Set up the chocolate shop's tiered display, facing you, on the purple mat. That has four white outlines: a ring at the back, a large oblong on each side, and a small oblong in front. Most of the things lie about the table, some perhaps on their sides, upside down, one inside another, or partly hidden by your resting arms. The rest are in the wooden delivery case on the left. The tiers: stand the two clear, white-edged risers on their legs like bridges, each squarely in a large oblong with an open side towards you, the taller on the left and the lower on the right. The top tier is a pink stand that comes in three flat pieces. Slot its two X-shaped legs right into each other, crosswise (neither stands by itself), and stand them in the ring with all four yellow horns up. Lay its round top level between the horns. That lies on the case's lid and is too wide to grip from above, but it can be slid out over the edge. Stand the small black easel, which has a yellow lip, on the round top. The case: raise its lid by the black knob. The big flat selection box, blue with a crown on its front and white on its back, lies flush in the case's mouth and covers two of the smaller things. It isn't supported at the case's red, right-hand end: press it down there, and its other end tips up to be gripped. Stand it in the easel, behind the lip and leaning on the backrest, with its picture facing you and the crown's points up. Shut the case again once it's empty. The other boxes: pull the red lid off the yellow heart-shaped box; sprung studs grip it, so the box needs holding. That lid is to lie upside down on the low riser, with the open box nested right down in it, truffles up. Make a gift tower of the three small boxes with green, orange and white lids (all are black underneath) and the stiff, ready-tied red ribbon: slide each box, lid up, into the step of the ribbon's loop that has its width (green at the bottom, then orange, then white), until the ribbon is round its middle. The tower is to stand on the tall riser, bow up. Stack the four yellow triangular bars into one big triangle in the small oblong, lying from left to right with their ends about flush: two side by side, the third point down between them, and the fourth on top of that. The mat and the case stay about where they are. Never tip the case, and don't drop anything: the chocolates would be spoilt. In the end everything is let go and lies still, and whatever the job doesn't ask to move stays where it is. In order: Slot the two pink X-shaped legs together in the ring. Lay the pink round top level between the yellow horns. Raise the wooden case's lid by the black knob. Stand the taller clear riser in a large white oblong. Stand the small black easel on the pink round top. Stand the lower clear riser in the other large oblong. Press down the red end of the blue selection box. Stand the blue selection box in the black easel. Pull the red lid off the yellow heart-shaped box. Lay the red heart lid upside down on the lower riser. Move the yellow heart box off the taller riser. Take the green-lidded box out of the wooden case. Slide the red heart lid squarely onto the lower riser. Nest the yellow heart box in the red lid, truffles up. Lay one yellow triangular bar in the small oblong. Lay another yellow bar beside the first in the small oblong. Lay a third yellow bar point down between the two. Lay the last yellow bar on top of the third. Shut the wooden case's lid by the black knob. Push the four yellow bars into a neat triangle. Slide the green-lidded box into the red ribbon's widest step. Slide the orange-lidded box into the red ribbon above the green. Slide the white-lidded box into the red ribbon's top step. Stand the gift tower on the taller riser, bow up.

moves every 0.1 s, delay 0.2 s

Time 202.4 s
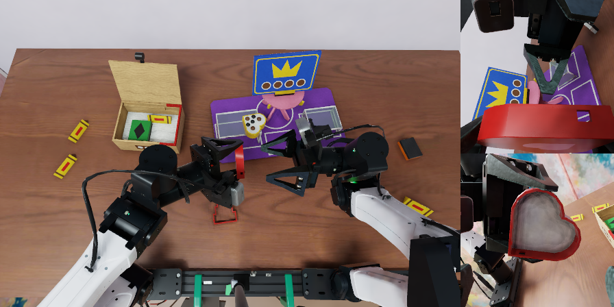C569 R520634297400501499499549587092 L507633299585527546506581441068

L504502498504502503490
L504502499502501502490
L504502499
L504502499
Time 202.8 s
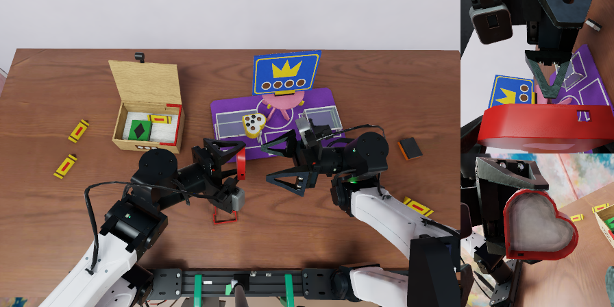C569 R520634297400501499499549587092 L507633298585526546503585448068

L504502499
L503502500
L502502501
L501501501
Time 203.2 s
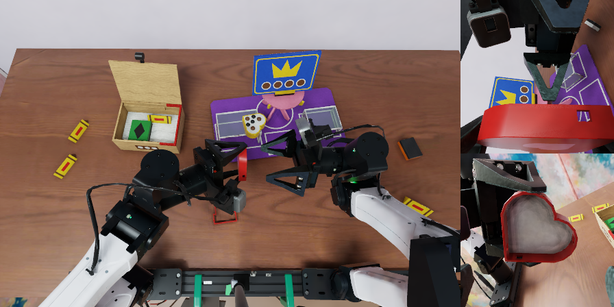C569 R520634297400501499499549587092 L508633298585526546502586449068

hold
hold
hold
hold
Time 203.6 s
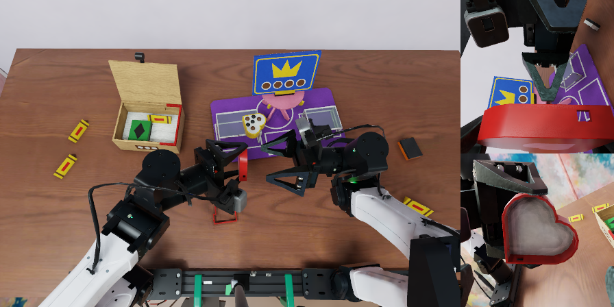C569 R520634297400501499499549587092 L508633298585526546501586448068

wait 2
R496501501498500501500
R492502502497499503500
R492506503494499502500
R494512504485500500500
R497507504489502500500
R498505503494502500500
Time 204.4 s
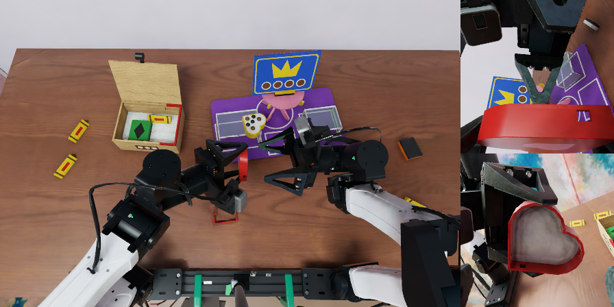C569 R518633297400499496496544589092 L508634298585526545501586448068

R493504503496502501500
R487503502
R484503502
R484503503
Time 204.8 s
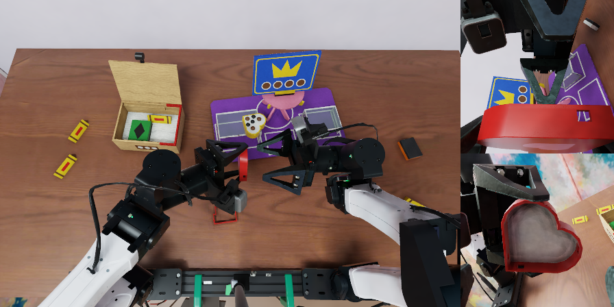C569 R517634297400499497496550587092 L508634298585526545501586448068

R490500504502502500500
R491498504504502500500
R491497503505502501500
R489496501505502501500
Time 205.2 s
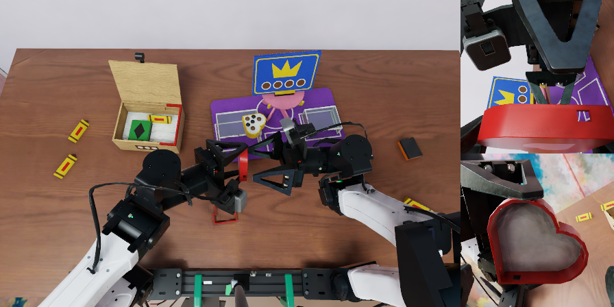C569 R513636297400499496496555583092 L508634298585526545501586448068

R493497502504502501500
R493497503504502501500
R492497503503502501500
R490498502503501501500
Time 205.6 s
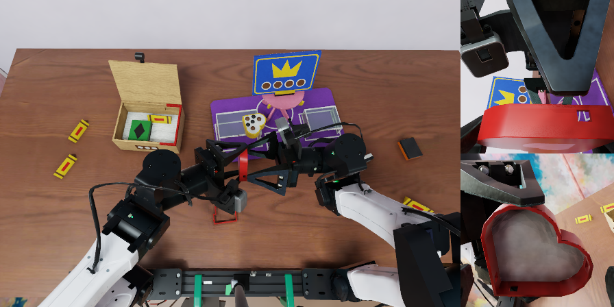C569 R510635297400499497497554584092 L508634298585526545501586448068

R492499502
R496500503
R498501503
R498501503
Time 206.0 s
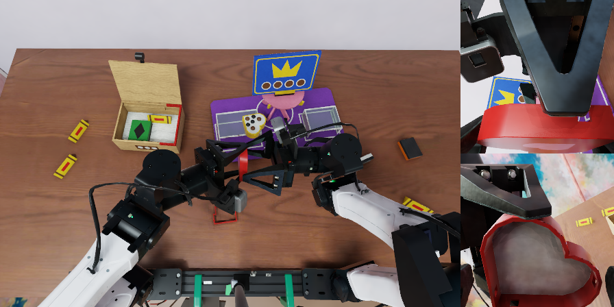C569 R508634296400498497496552585092 L508634298585526545501586448068

R498502503
R499502502
R499502502
R499502501
